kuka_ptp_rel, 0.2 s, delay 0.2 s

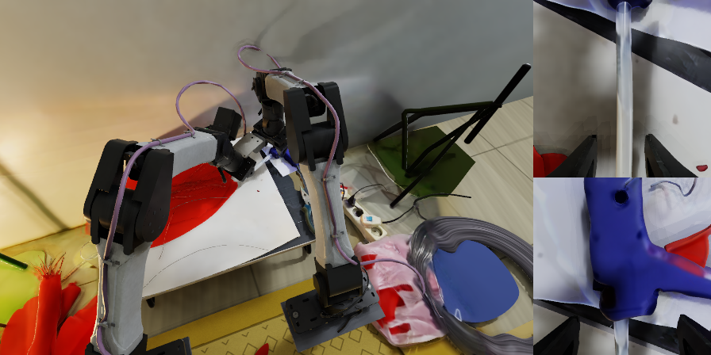R joints -3 134 110 -65 3 58, 458 -239 42, 3 -6 -100, -87 -50 0, 63. L joints -37 129 94 -27 11 20, 407 -136 36, 25 -43 -87, -87 -50 0, 31. Camera -110 -15 693, 57 -20 -80, -33 -94 1

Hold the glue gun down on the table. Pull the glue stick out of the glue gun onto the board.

R: PTP_REL {A1 -0.02, A2 -0.01, A3 -0.26, A4 0.19, A5 0.00, A6 -0.02}
R: GRIP(62.8)
L: PTP_REL {A1 -0.02, A2 0.34, A3 -0.44, A4 0.73, A5 -0.01, A6 -0.01}
L: GRIP(29.5)
